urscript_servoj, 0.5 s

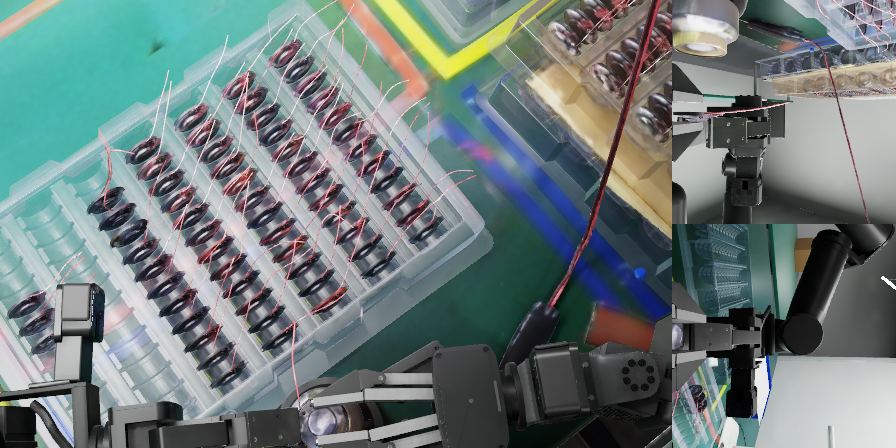R joints 31 -26 28 -103 -4 -26 25, 223 8 163, 50 87 -3, 87 -50 1, 21. L joints -32 33 -60 -74 62 68 -74, 243 43 145, -50 -87 0, 0 0 100, 15. Camera 187 32 884, 21 -15 -97, -60 -80 0
servoj([0.5387, -0.4565, 0.4974, -1.7930, -0.0674, -0.4596, 0.4288]) # right
rq_move(204) # right
servoj([-0.5550, 0.5725, -1.0502, -1.2921, 1.0772, 1.1935, -1.2931]) # left
rq_move(219) # left

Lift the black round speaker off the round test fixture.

rq_move(255) # right
servoj([-0.5461, 0.5675, -1.0429, -1.2978, 1.0838, 1.1971, -1.2743]) # left
rq_move(255) # left
